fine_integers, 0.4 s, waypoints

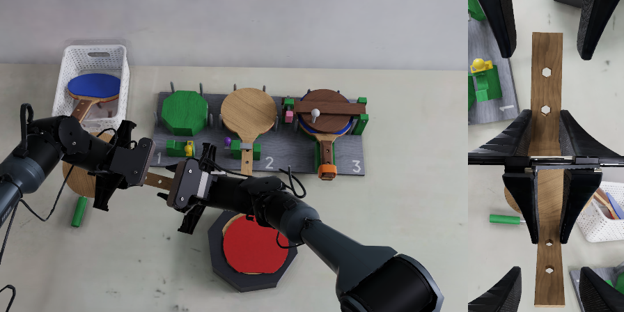R 343 86 166, 32 82 -48, 94 -22 26, 45. L 361 150 155, 16 -37 -91, -94 23 -25, 24. Camera -2 -50 946, 46 2 -89, 4 -100 0
34316,8552,16560,-17453,-16162,-12699,4534,36063,14977,15524,17918,-23803,6092,2391

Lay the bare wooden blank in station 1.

35066,9676,15094,-17538,-16214,-12627,4642,36038,14987,15543,17917,-23823,6091,0
